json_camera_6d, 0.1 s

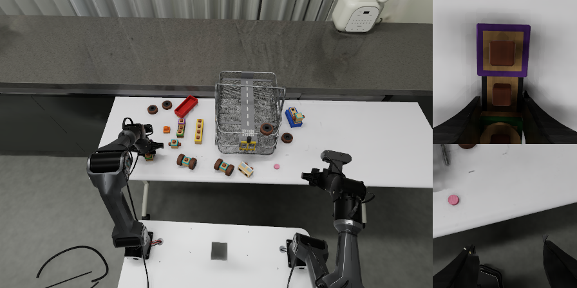R 353 113 791, 13 0 99, 97 20 -13, 55. L -303 45 1054, -1 43 90, 99 -11 6, 31. Camera 938, -1 -53 -85
{"right": {"position": [0.353, 0.113, 0.791], "rotation": [0.202, -0.979, -0.024, 0.971, 0.203, -0.126], "gripper": 0.055}, "left": {"position": [-0.303, 0.045, 1.054], "rotation": [-0.126, -0.897, 0.424, 0.992, -0.110, 0.061], "gripper": 0.031}}

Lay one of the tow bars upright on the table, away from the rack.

{"right": {"position": [0.359, 0.107, 0.795], "rotation": [0.196, -0.979, -0.047, 0.969, 0.201, -0.143], "gripper": 0.056}, "left": {"position": [-0.301, 0.048, 1.060], "rotation": [-0.117, -0.897, 0.427, 0.993, -0.105, 0.052], "gripper": 0.017}}
